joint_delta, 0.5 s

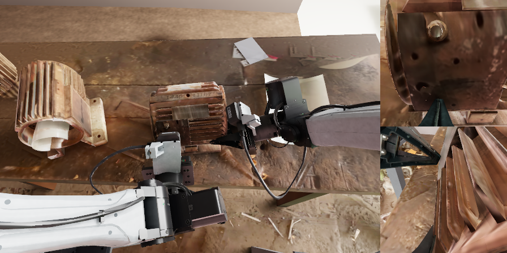R joints 24 110 49 9 -68 -52, 267 -17 72, -18 94 -29, 98 20 2, 15. L joints -73 96 44 -27 -66 -76, 226 90 88, 90 18 -40, 19 -98 -2, 0. Camera 52 -1 554, 45 9 -89, 10 -99 -5

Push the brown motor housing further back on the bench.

R495488546499536515485 L542493489536471532500
